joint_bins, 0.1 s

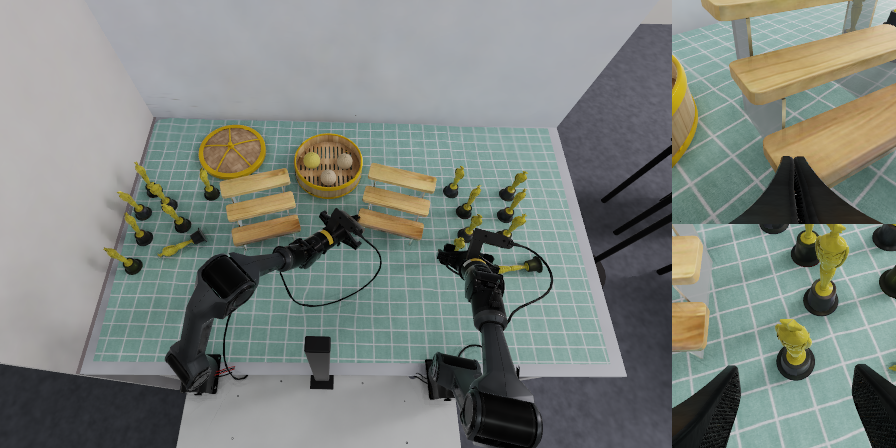R joints -12 62 -32 0 23 4, 284 -356 156, 66 -18 -73, -26 -96 -1, 67. L joints -45 121 -67 0 -27 0, 410 -85 81, 67 -64 -38, -69 -72 0, 0. Camera -89 -18 1022, 46 -1 -89, 2 -100 2

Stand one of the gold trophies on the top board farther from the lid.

128 128 128 128 128 128 169 128 128 128 128 128 128 0
